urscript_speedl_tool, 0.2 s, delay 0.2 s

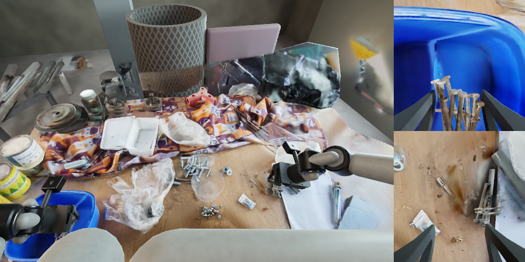R 279 601 350, -26 92 29, 96 27 -1, 54. L -386 601 223, 3 92 38, 100 -4 2, 49. Base. Camera 691, 0 71 70, 100 0 0

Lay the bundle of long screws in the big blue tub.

speedl(in_tool([-0.006, 0.061, 0.064, -0.42, -0.01, -0.08]), a=5) # right
rq_move(100) # right
speedl(in_tool([-0.065, 0.005, 0.119, -0.03, -0.04, -0.04]), a=5) # left
rq_move(146) # left
set_base([0.000, 0.000, 0.00])
